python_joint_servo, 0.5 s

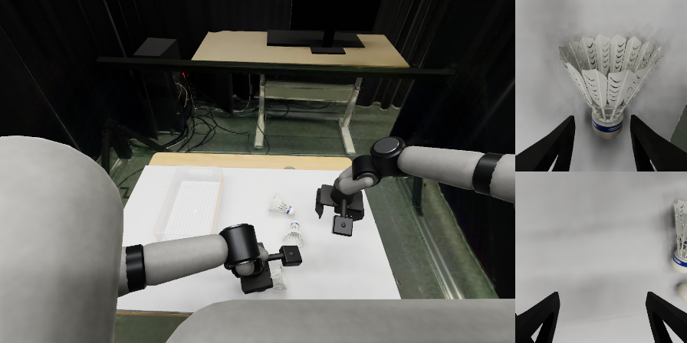R joints -46 40 -65 -83 -52 -37 -57, 464 -153 106, 0 0 -100, 22 98 0, 71. L joints -22 42 -71 -117 -2 64 -25, 318 52 47, 3 -17 -98, -98 -18 0, 46. Torso joints 640. Base. Camera 65 59 693, 70 0 -71, 0 -100 0
right.servo_j([-0.804, 0.701, -1.131, -1.445, -0.908, -0.648, -0.988])
right.gripper.move(0.071)
left.servo_j([-0.379, 0.731, -1.244, -2.046, -0.031, 1.117, -0.432])
left.gripper.move(0.046)
torso.move(0.640)
base.move(0.000, 0.000, 0.000)

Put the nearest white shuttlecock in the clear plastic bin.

right.gripper.move(0.072)
left.servo_j([-0.360, 0.710, -1.244, -2.006, -0.045, 1.091, -0.432])
left.gripper.move(0.034)
